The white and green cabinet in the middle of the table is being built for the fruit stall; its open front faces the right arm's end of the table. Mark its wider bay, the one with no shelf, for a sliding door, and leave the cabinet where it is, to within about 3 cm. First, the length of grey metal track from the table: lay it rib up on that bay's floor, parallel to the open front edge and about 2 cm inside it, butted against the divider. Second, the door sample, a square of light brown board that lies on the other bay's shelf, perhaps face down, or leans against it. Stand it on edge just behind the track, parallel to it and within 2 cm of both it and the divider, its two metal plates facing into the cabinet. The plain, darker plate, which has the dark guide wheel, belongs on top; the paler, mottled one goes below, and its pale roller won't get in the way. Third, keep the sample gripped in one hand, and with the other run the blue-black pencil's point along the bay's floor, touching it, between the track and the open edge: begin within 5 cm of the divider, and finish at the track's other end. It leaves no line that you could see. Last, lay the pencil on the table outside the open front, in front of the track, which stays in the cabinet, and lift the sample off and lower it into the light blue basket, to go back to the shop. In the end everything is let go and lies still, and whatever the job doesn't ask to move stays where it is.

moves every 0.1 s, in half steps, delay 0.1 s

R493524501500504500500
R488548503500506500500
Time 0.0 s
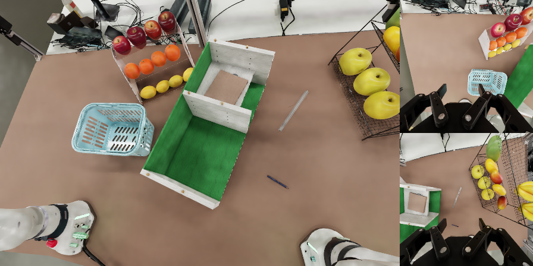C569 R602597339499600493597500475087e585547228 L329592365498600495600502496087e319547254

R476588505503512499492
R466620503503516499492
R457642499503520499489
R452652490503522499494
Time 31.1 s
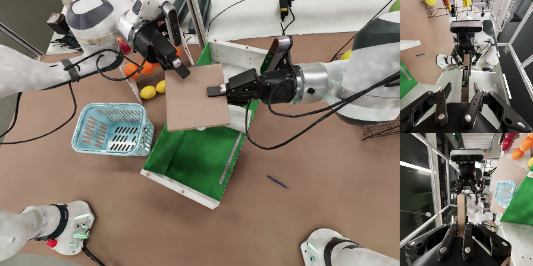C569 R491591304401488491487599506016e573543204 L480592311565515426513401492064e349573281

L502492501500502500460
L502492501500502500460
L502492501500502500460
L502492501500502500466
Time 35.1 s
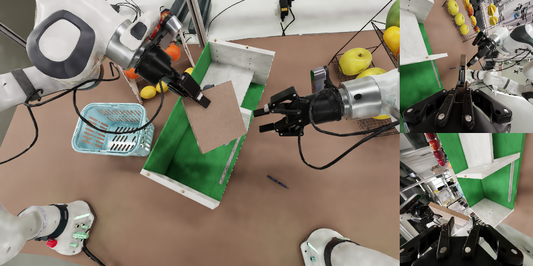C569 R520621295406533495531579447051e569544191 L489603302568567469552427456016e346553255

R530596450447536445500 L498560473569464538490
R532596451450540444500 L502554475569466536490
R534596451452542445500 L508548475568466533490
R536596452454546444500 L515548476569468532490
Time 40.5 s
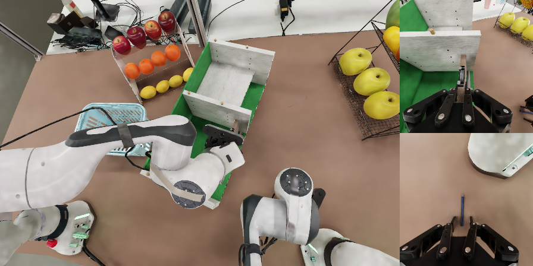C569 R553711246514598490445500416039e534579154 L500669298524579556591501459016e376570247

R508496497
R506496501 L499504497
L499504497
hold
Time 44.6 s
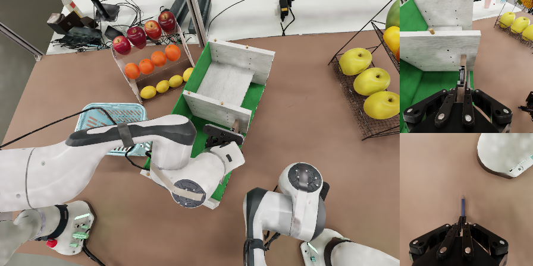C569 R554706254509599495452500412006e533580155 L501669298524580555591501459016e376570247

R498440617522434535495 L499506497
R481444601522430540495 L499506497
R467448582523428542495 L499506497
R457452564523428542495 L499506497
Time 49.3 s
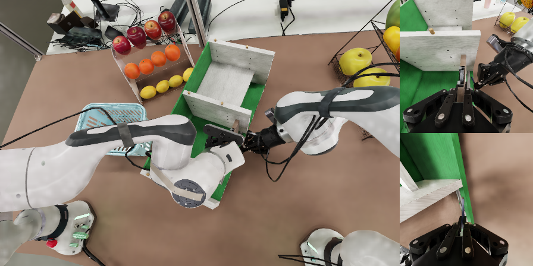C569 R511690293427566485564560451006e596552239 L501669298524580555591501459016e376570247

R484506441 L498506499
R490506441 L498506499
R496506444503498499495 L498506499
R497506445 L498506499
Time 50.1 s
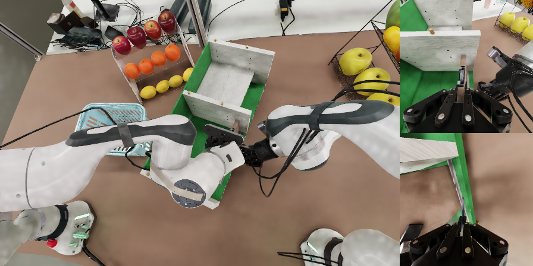C569 R504690279425564483563561452006e593550236 L501669298524580555591501459016e376570247

R501508452505496498495e463480465 L498506499
R501506452505496498495e465482465 L498506499
R501506452504494500495 L498506499
R500506450504492502495 L498506499
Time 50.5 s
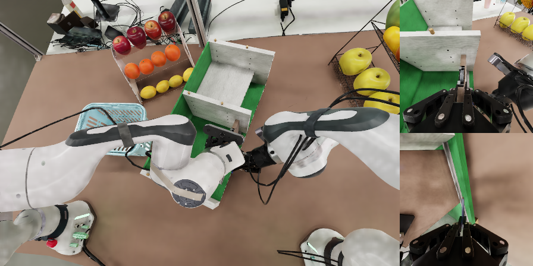C569 R502690274425564482564561453006e592549234 L501669298524580555591501459016e376570247

R501506451503492503495 L498506499
R500506448502490505495 L498506499
R500506444499488506495 L498506499
R499506436499484508495e487494490 L498506499
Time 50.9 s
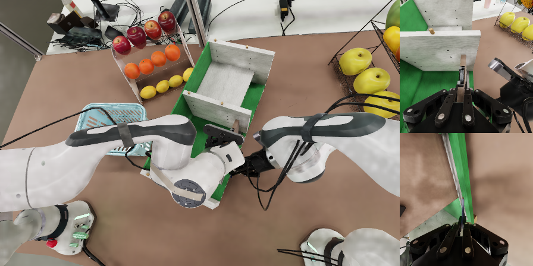C569 R500690270426564480565562456006e591549233 L501669298524580555591501459016e376570247

R497506431498482510495e490496493 L498506499
R497506431498482510495 L498506499
R498506434498482510495 L498506499
R498506434498480510495 L498506499
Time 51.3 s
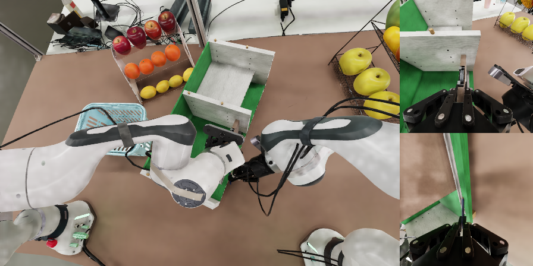C569 R499690264425561475565564460006e591549233 L501669298524580555591501459016e376570247

R498506432498480510495 L498506499
R498506432498480510495 L498506499
R497506429498480510495 L498506499
R497508431498484510495 L498506499
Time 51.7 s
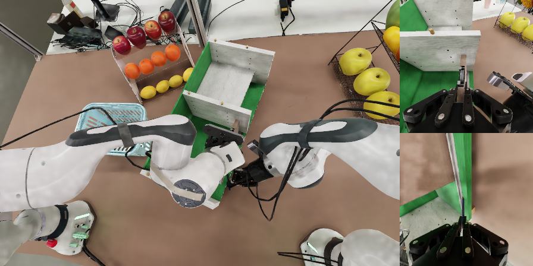C569 R497690257425558468566567466006e592550235 L501669298524580555591501459016e376570247

R495508430497486507495 L498506499
R493510430498488506495e494502508 L498506499
R493510430498490506495 L498506499
R495512435498492504495 L498506499
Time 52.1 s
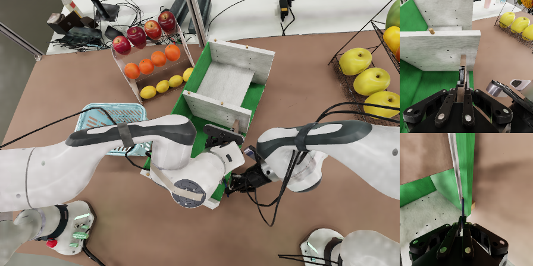C569 R495690252425555464565569468006e592551237 L501669298524580555591501459016e376570247

R495512441499494502495 L498506499
R500512454 L498506499
R506512466 L498506499
R508512475 L498506499
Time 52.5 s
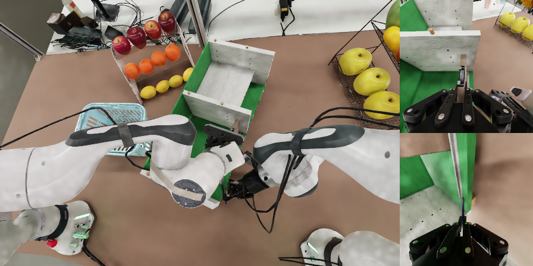C569 R493690246425554461565569469006e592551238 L501669298524580555591501459016e376570247

R511512479 L498506499
R511512479 L498506499
R511512479 L498506499
R510512481 L498506499
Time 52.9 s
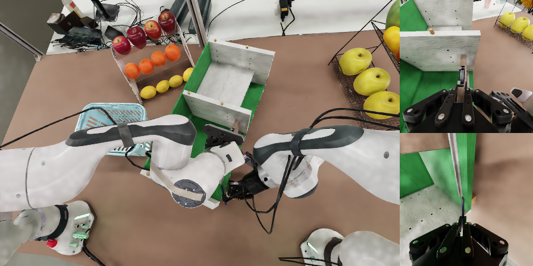C569 R492690246424553462565570469006e592551238 L501669298524580555591501459016e376570247

R511512483 L498506499
R511510485 L498506499
R511510485 L498506499
R511510485 L498506499
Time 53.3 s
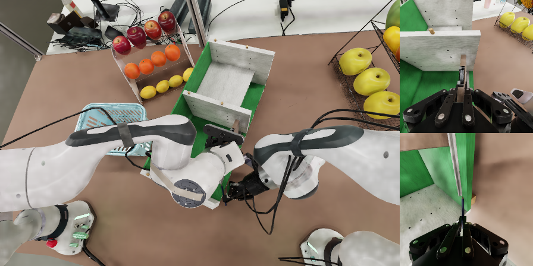C569 R492690245424553462564570469006e592551238 L501669298524580555591501459016e376570247

R510510487 L498506499
R510510487 L498506499
R510510487 L498506499
R510510487 L498506499
R509510489 L498506499
R509510489 L498506499
R509510489 L498506499
R509510489 L498506499
R509510489 L498506499
R509510489 L498506499
R509510489 L498506499
R511510489 L498506499
R510510491 L498506499
R510510491 L498506499
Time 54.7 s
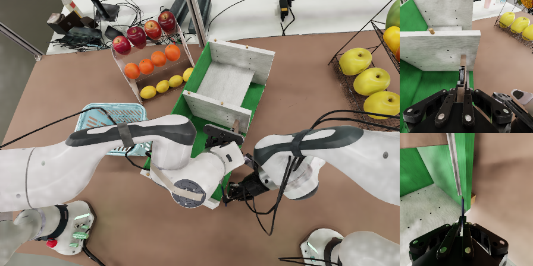C569 R493690245424553462564570470006e592551238 L501669298524580555591501459016e376570247

R510510491 L498506499
R525490491 L498506499
R539472490 L498506499
R558470507505498487495 L498506499
R566474528508498482495 L498506499
R581484556515496469495 L498506499
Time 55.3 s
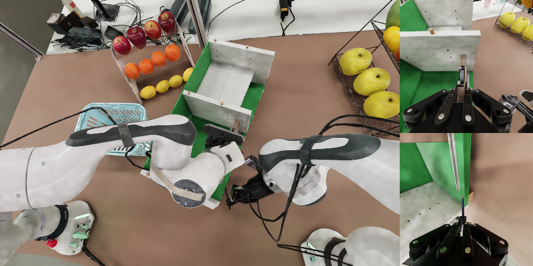C569 R498688243427556462567569472006e595549231 L501669298524580555591501459016e376570247

R590490575522496464495 L498506499
R604490594528496453495 L498506499
R614492605535496448495 L498506499
R607504611538498442495 L498506499
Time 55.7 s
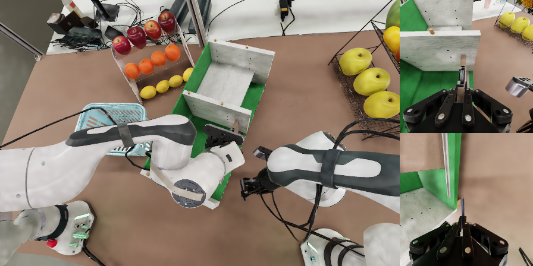C569 R513689252443575466582555483006e600546220 L501669298524580555591501459016e376570247

R595518610541498439495 L498506499
R568536601539496438495 L498506499
R552552592537494439495 L498506499
R540560584531496442495 L498506499
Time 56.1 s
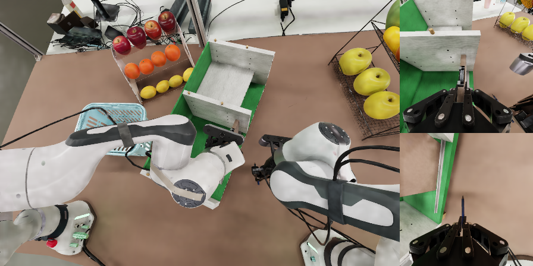C569 R526691266468593482595532495006e596544212 L501669298524580555591501459016e376570247

R532560583527496446495 L498506499
R524558577522498457495 L498506499
R517558572519500467495 L498506499
R511558561514502478495 L498506499
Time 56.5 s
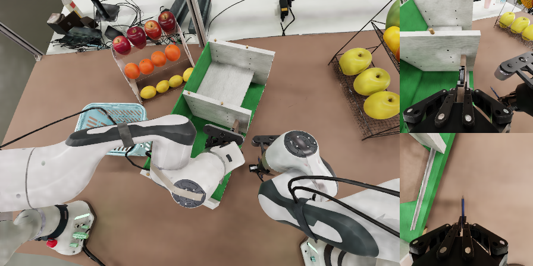C569 R531700272491599494600509501006e580544215 L501669298524580555591501459016e376570247

R507560551510502482495 L498506499
R502554542507502490495 L498506499
R493548536505502493495 L498506499
R490530535e426522516 L498506499
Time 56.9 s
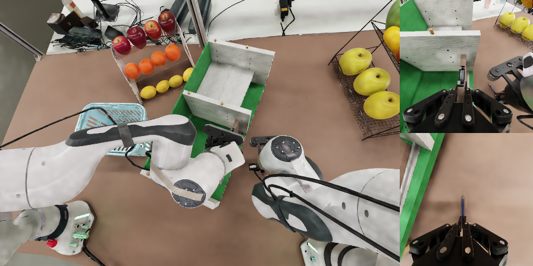C569 R534709275499600498600501501006e567546221 L501669298524580555591501459016e376570247

R489516532e447516508 L498506499
R489504532 L498506499
R489500530 L498506499
R493498527 L498506499
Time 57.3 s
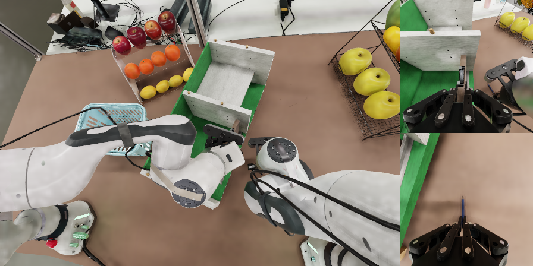C569 R533711276500600499600500501006e561548222 L501669298524580555591501459016e376570247

R493498527 L498506499
R494498524 L498506499
R494498515 L498506499
R496498505 L498506499
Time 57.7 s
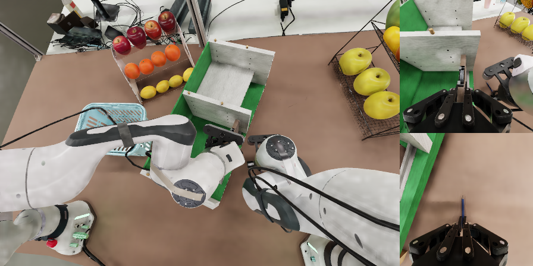C569 R533711279500600500600500501006e559549222 L501669298524580555591501459016e376570247

L498506499
R498498495 L498506499
R501498494 L498506499
R500498496 L498506499
R500498496 L498506499
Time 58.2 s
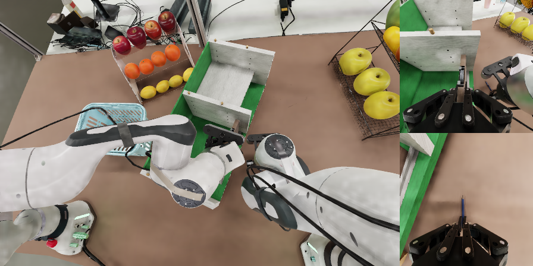C569 R532711280500600500600500501006e558549222 L501669298524580555591501459016e376570247

R499498497 L498506499
L498506499
L498506499
L498506499
L498506499
R498498499499500502517 L498506499
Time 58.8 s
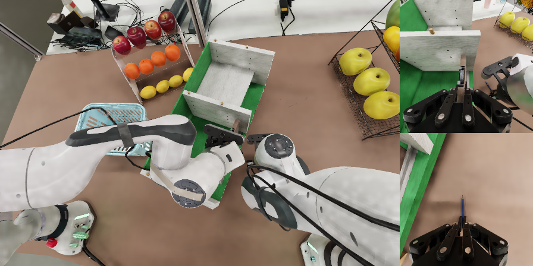C569 R532711280501600500600499501006e558549222 L501669298524580555591501459016e376570247

R498498499499500502517 L498506499
R498498499499500502515 L498506499
R498498499500500500506 L498506499
L498506499
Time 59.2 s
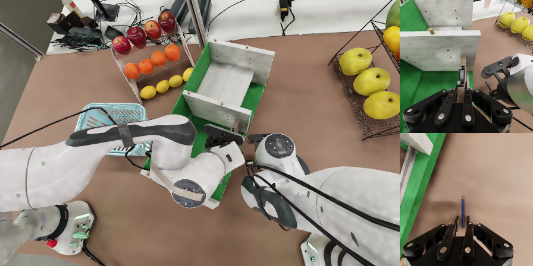C569 R532711280500600500600500501023e559549222 L501669298524580555591501459016e376570247

L498506499
L498506499
L498506499
L498506499
L498506499
L498506499
L498506499
L498506499
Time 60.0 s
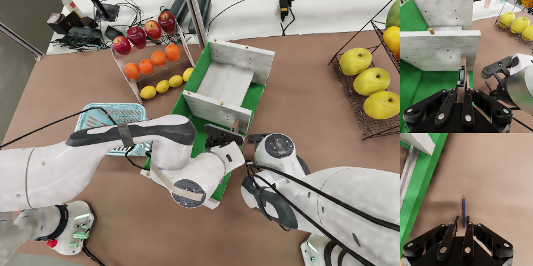C569 R532711280500600500600500502023e559549222 L501669298524580555591501459016e376570247

R503474499 L489482495
R504450500 L482456492
R507420503499502502510 L474416489
R506402501499502506510 L467376486
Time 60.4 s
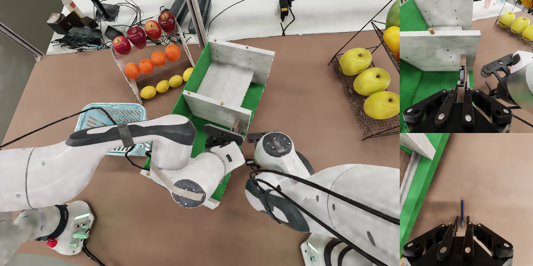C569 R533708281503600500600497502024e564547221 L501669297524580555591501459016e375570247

R509398499498502510519 L464328487
R511402500498502510512 L457290495
R509422499498502510516 L451272497506498502490
R507440499499502506507 L449270498506498502490
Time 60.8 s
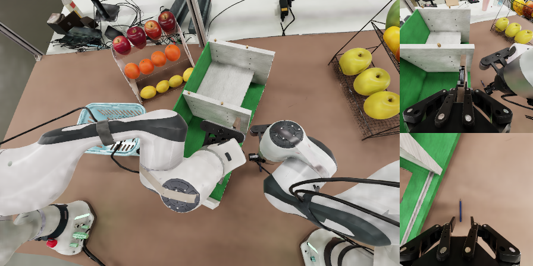C569 R536695283502600500600498502044e583544217 L501653294525581553591499458016e371564245

R502464494498502504505 L446276499505498504490
R497484492e534502493 L445284501505500504490
R493496491e515502500 L428302506505508504490
R492502492 L410318512506514502490
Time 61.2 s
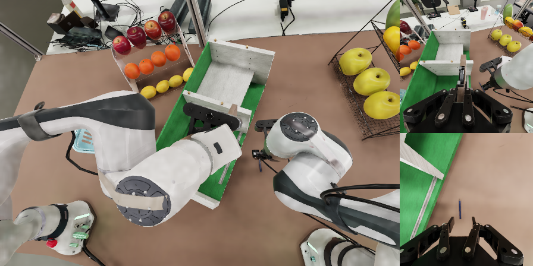C569 R538688284500600500600500500051e594544213 L496622293526581553590499457016e360555241

R492504492 L376352521505524504490
R492504492 L343382527507530505490
R492504492 L314418528507540503490
R495502496 L297442529508546501490
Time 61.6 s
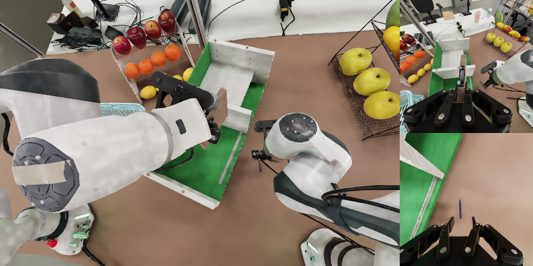C569 R537688283500600500600500500051e594544214 L486607296532582548584499446016e348549238

L284458528509548499490
L278466527509550499490
L278472521508550497490
L284476517508550497490
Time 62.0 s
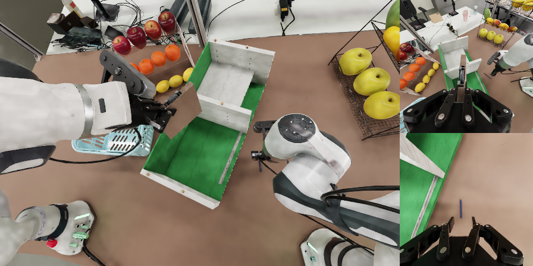C569 R537688283500600499600500501051e594544214 L462604303542582539568500427016e326543229

L294486510506550496490
L304494501505552493490
L314508497505552493490
L320518493503552493490
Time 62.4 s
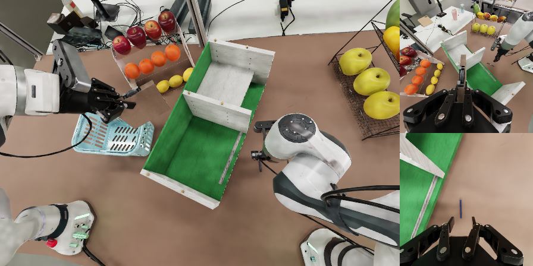C569 R537688283500600499600500500051e594544214 L430605312551581528546502411016e303544222

L328532490501550494490
L334542486498548495490
L342548483498548495490
L349552482498548495490
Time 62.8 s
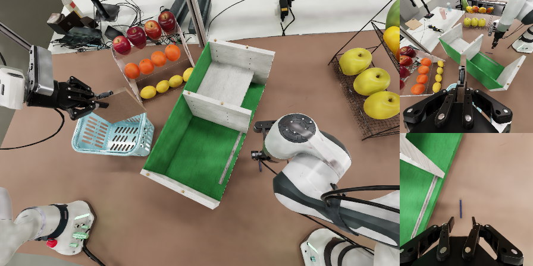C569 R537688283500600499600500500051e594544214 L407613317555581519529503404016e288548221

L361550480497546492490
L369548481499544493490
L385542484499540493490
L396536484500536496490
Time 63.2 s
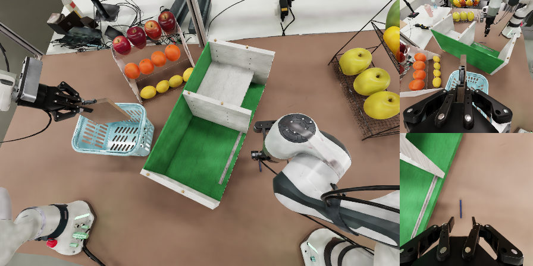C569 R537688283500600499600500500051e594544214 L385624320558581507511501401016e277553220

L414526483500532496490
L427518482501528498490
L445508481501524498490
L456500481501520498490
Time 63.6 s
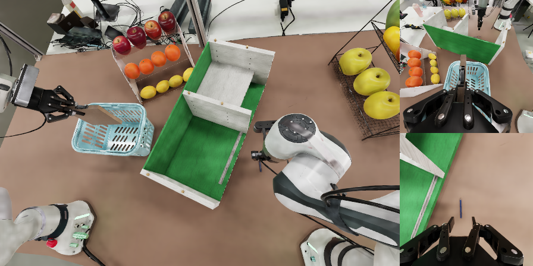C569 R537688283500600499600500500051e594544214 L371632321559581499497501400016e272556221

L471490481499514497490
L482484481499512497490
L489480480499510497490
L491478481499510497490
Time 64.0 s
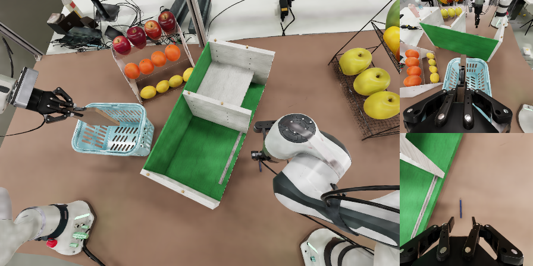C569 R537688283500600499600500500051e594544214 L369634321560580498495502400016e271557221

L492478479498508499490
L492478479498508499490
L493480482499506497490
L495484485
